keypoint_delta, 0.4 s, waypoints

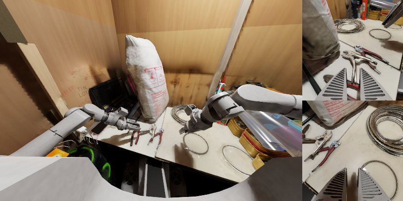R 217 467 386, -12 91 40, 96 0 28, 31. L -97 500 461, 72 63 28, 36 0 -93, 36. Base. Camera 587, 0 50 87, 100 0 0

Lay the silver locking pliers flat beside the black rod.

R500500500495500499504500501 L541547509494509492491509500
